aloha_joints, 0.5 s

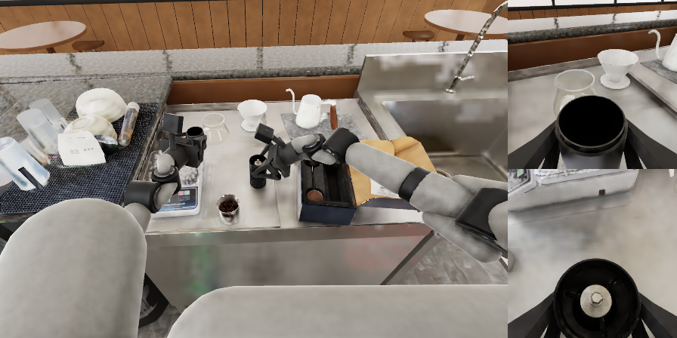R joints -30 22 -42 -85 10 20 -47, 562 56 42, 13 78 -61, 99 -16 0, 50. L joints 10 31 3 -115 25 13 -13, 615 228 113, 94 -31 -14, -32 -95 0, 49. Torso joints 669. Base. Camera 61 59 550, 70 1 -72, 0 -100 -2
[0.172, 0.544, 0.047, -2.003, 0.444, 0.223, -0.225, 0.54, -0.525, 0.389, -0.737, -1.477, 0.176, 0.349, -0.829, 0.55, 0.669, 0.000, 0.000, 0.000]

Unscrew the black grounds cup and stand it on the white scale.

[0.184, 0.450, 0.072, -1.906, 0.392, 0.187, -0.008, 0.33, -0.522, 0.424, -0.716, -1.557, 0.189, 0.391, -0.835, 0.82, 0.669, 0.000, 0.000, 0.000]
